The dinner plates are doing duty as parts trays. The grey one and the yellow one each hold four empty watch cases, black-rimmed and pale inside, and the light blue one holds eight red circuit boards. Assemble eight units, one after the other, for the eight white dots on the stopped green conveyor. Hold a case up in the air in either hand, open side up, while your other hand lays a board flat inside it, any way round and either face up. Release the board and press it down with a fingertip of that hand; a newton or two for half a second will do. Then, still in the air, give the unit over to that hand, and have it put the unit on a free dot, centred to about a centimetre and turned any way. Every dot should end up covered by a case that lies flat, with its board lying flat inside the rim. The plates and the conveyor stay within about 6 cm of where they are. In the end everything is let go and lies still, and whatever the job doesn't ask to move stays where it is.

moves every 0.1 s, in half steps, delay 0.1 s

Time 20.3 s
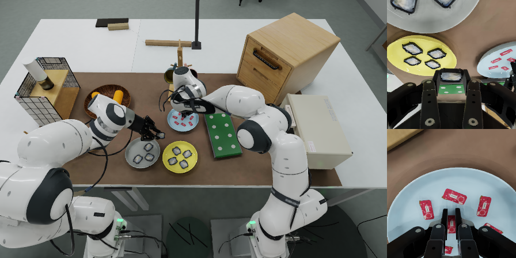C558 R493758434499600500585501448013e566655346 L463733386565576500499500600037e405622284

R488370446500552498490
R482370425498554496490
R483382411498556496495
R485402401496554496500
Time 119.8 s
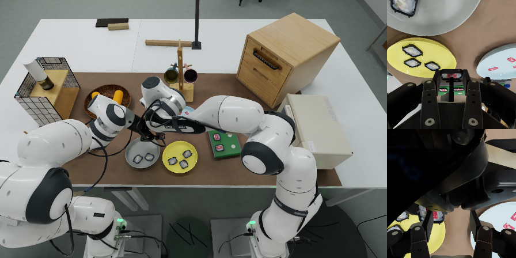C558 R465734393500600500499500600053e560639324 L462733386564577501499500600037e405622284

R502504500 L504496500
R502504500 L504496500
R502504500 L504496500
R502504500 L504496500
R502504498 L504496500
R502504498 L504496500
R502504498 L504496500
R504482498 L504496500
R508462498 L504496500
R512454496 L504496500
R516446493 L502496500
R523452473
R531460455 L494506498
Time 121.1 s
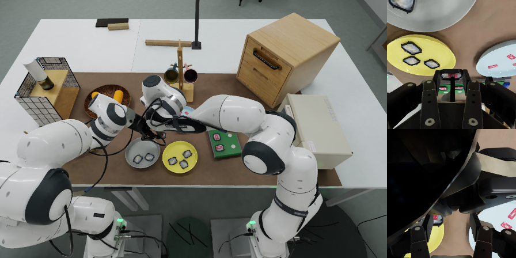C558 R465732394499600500500500600053e561638323 L464732386564577501499499600037e405622284

R533466453 L492508496
R531478453 L492510496
R527488455 L492510496
R521490463 L492508500
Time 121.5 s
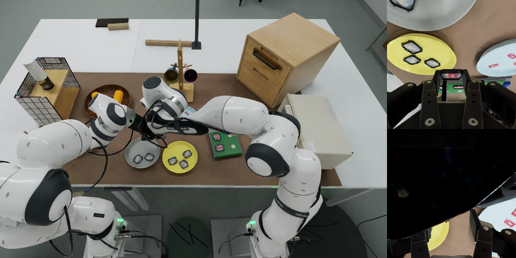C558 R467731391500600501498500600053e562637321 L464732386564576500500500600037e405622284

R519486469 L492506502
R517480475 L494502504
R515474482 L498502502
R512472484
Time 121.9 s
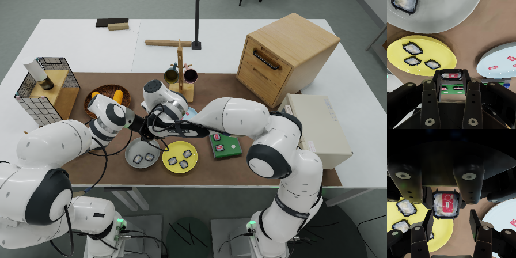C558 R468733388501600500497500600053e563636320 L463733386564576500499500600037e405622284

R512472486
R512474486
R510490488
R508508492
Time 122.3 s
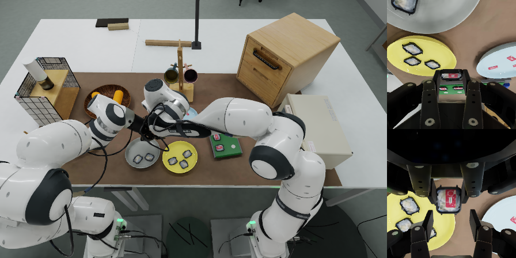C558 R468730387500600500499500600053e564634319 L463733386564576501499500600037e405622284

R506516496
R500524500
R496524504
R492526506
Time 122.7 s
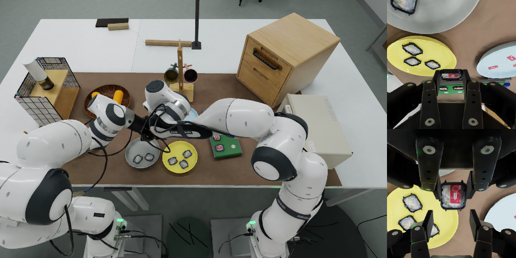C558 R470731385501600499499501600053e565633318 L463733386565576500499500600037e405622284

R492522508
R490524508
R488526510
R488522510
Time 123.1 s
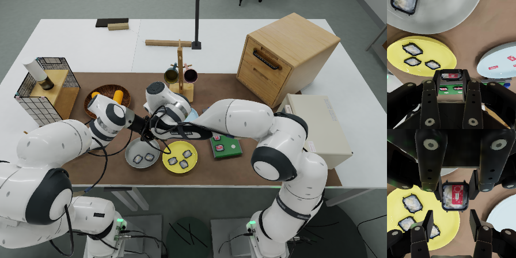C558 R470733385501600499500501600053e565634318 L463733386565576500499500600037e405622284

R488518512
R488516512
R486514512
R486514512
R486514512
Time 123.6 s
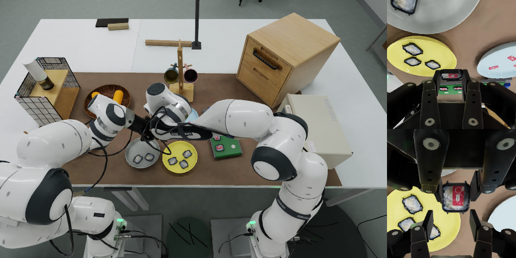C558 R470734385500600499500501600053e565634318 L463733385565576500499500600037e405622284

R488512512
R490508512
R492502510
R494498510
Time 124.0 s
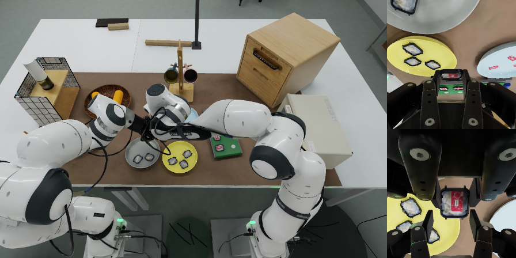C558 R469736385500600499500501600053e564634319 L463733385565576500499500600037e405622284

R498496506
R500496504
hold
R504500498
